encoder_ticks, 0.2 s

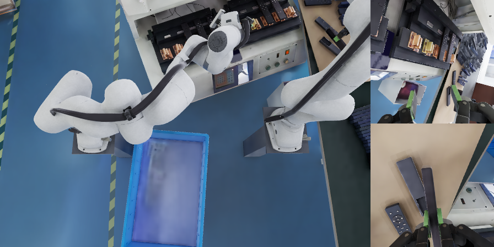R joints -16 9 -21 -132 13 131 101, 399 -740 104, -5 19 -98, -56 81 18, 15. L joints 59 -58 -114 -97 -61 161 -86, 357 -254 230, 56 -47 -69, 53 -44 73, 61. Camera -307 12 1258, 23 1 -97, 0 -100 -1
1867,2155,1814,541,2201,3543,3194,15,2714,1386,748,947,1360,3878,1075,61

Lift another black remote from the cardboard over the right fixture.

1916,2161,1857,568,2238,3474,3064,0,2714,1386,748,947,1360,3878,1075,62
